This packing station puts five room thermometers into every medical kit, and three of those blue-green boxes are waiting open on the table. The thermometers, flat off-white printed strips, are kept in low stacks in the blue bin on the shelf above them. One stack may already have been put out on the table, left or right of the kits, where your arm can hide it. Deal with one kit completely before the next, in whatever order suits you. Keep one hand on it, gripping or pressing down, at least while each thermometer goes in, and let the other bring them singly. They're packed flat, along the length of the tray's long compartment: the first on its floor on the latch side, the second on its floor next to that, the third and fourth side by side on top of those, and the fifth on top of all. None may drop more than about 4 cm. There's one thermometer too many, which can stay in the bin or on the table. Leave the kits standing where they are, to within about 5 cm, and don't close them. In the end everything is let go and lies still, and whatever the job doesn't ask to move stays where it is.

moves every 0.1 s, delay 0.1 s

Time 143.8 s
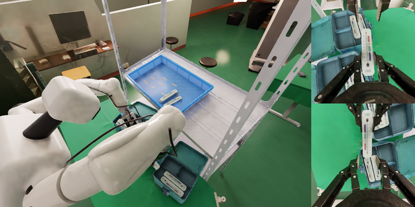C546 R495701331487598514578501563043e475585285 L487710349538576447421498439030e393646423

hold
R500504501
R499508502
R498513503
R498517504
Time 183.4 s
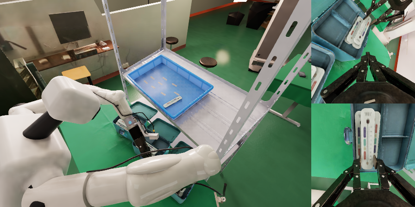C546 R527726307491599511561496579030e489613284 L496714332540559430482430431000e396655418

L500520488486488511500
L499520489488490508500
L499518493493494505500
L498517497497497503500e497508498
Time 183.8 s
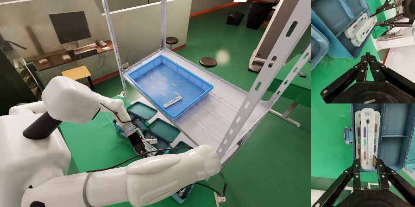C546 R527726307491599512561496579030e489613284 L496722327544551426503417444000e393664417

L501511499e500503499
L500508499
L500506500
L499506499
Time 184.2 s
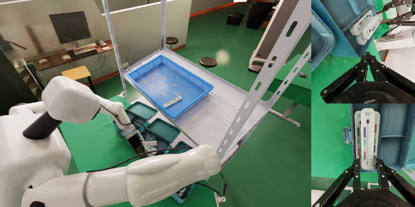C546 R527726308491599512561496579030e489613284 L496726327545551426505416446000e392666416

L500505500
L500505501
L499505501
L499505501
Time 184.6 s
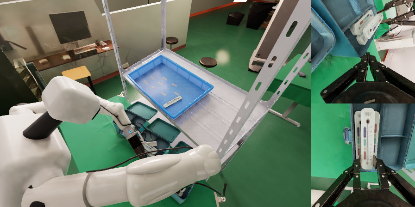C546 R528726308491599512561496579030e489613284 L496726327545550426505416446000e392667416

L499505501
L499505501
L499505502
L499505502
L498505502
L498505502
L498505502
L498505502
L498505502
L498505502
L498505502
R500504500 L498505502
R499507501 L498505502
R498508500 L498505502
R498506499 L498505502
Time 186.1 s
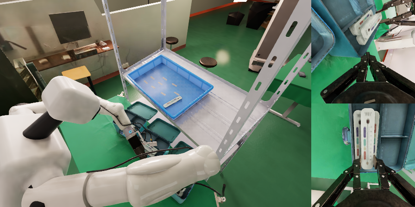C546 R528727308492599512561496579030e489613284 L496727327545550426505416447000e392667415

R499503499500500500515 L498505502
R499502500499500500515 L498505502
R500501499499500500511 L498505502
L498505502
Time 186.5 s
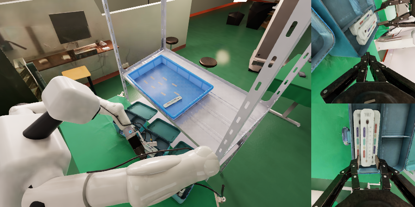C546 R528728308492599512561496579042e489614284 L496727327545550426505416447000e392667415

R498501499 L498505502
L498505502
L498505502
R500495500 L498505502
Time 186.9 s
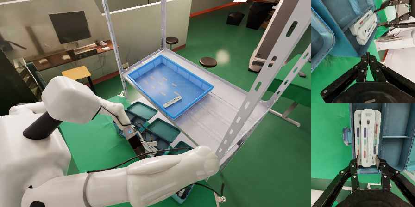C546 R527728308492599511561496579043e489613284 L496727327545550426505416447000e392667415

R500490500 L498505502
R502481499501500498509 L498505502
R502475498502500498509 L498505502
R503469496503500497514 L498497503
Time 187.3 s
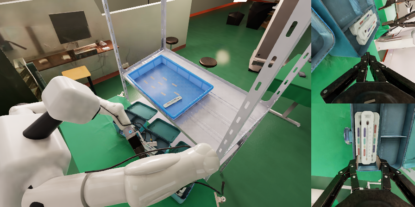C546 R527723308493599512561495579048e488609282 L496727327545550426505416447000e392667416

R502466494503500496510 L497489503
R503464492503500496506 L496471506500500500530
R504465490503501496500 L497456509500500499530
R505474481503500496500 L495447516501500499540
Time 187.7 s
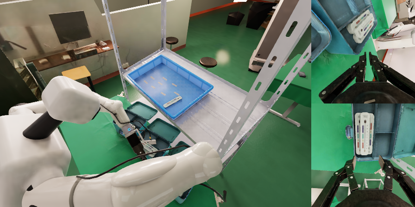C546 R529711306497599515561489579060e484601275 L494722327544551426507416447008e391664418

R507483473504500496500 L492442519501500499536
R506501475503501497500 L492466524500500498525
R504514484 L492494528500500498511
R501514492 L493513518
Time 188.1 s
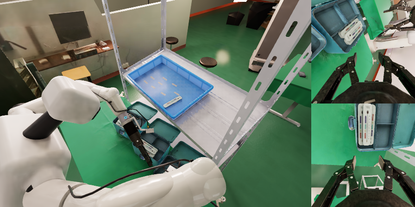C546 R531705296503598520560482578060e480597262 L491704335545550426504416446059e388652425

R500510497 L498511506
R499506499 L499505499e500500500
R499503499 Le501497500
L502495501
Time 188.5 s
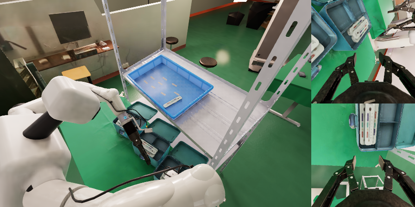C546 R532708295503598520560482578060e480598260 L490709338544551426506416446060e385654426

L502495501
L502496500
L502496500
L501497500
L501498500
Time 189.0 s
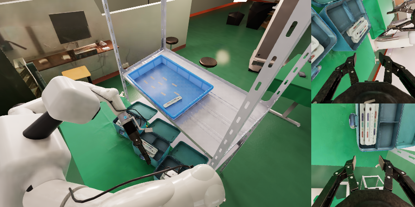C546 R531709295503598520560482578060e480598260 L490708339545550426506416446060e385654426

hold
hold
hold
hold
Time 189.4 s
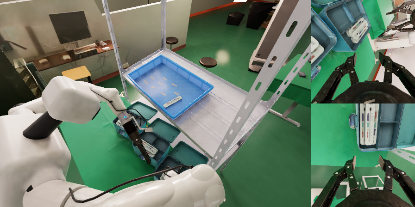C546 R531709295503598520560482578060e480598260 L490708339545550426506416446060e385654426

hold
hold
hold
hold
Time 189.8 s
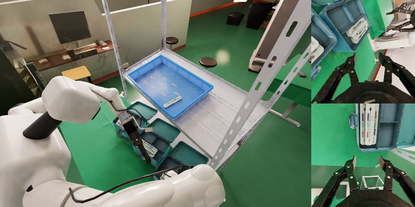C546 R531709295503598520560482578060e480598260 L490708339545550426506416446060e385654426

hold
hold
hold
hold
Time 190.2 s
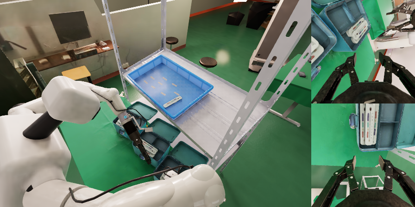C546 R531709295503598520560482578060e480598260 L490708339545550426506416446060e385654426

done
